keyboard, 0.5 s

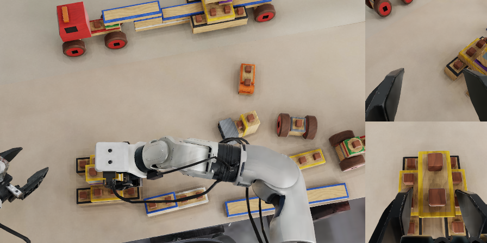R -142 846 176, -69 72 -6, -8 1 100, 47. L -285 809 190, 49 51 71, 82 0 -57, 61. Camera 929, 0 95 32, 100 0 0

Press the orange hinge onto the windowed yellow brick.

R> d12 r23 w1
